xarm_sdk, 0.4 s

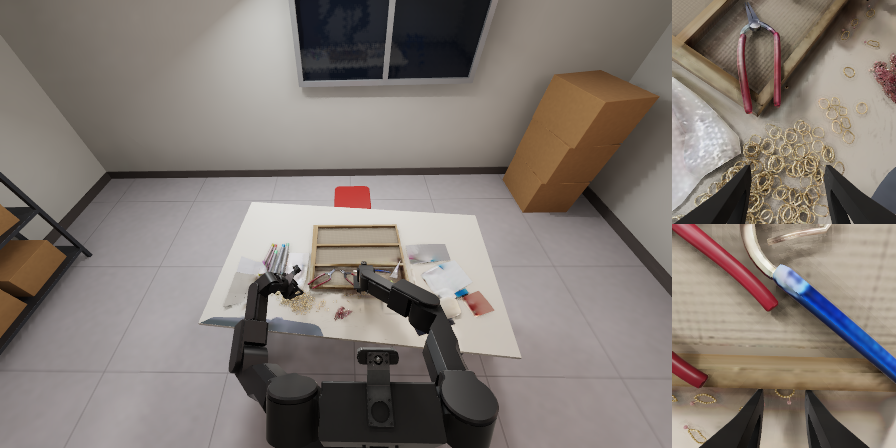R 545 -16 20, 2 0 -100, 0 -100 0, 27. L 516 282 97, 26 -55 -79, -83 -55 11, 49. Camera -122 73 1216, 68 3 -74, 1 -100 -3
right.set_servo_cartesian([544.6, -16.0, 20.0, -179.9, -1.0, -0.2])
right.set_gripper_position(232)
left.set_servo_cartesian([516.2, 281.8, 97.0, 172.1, -36.9, -51.5])
left.set_gripper_position(419)

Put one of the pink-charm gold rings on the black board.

right.set_servo_cartesian([545.8, -17.4, 12.8, -179.6, -1.0, -0.3])
right.set_gripper_position(244)
left.set_servo_cartesian([516.1, 282.0, 96.9, 172.1, -36.9, -51.6])
left.set_gripper_position(424)
